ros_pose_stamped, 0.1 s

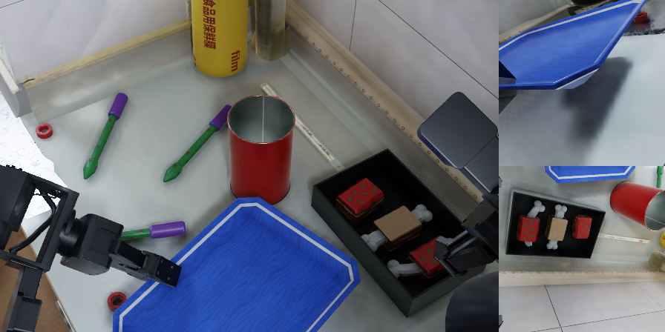R 522 -158 246, 34 57 -75, 89 7 45, 101. L 259 55 63, 69 -51 -52, -18 57 -80, 4. Camera 90 -409 829, 35 55 -76, 85 -53 0
right_pose: {position: {x: 0.5224, y: -0.1579, z: 0.2464}, orientation: {x: -0.585, y: -0.731, z: -0.349, w: 0.049}}
right_gripper: {position: 0.1011}
left_pose: {position: {x: 0.2590, y: 0.0552, z: 0.0629}, orientation: {x: -0.249, y: 0.835, z: -0.393, w: 0.294}}
left_gripper: {position: 0.0040}

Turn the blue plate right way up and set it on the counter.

right_pose: {position: {x: 0.5224, y: -0.1578, z: 0.2464}, orientation: {x: -0.585, y: -0.731, z: -0.349, w: 0.050}}
right_gripper: {position: 0.1006}
left_pose: {position: {x: 0.2595, y: 0.0551, z: 0.0582}, orientation: {x: -0.250, y: 0.834, z: -0.394, w: 0.296}}
left_gripper: {position: 0.0000}
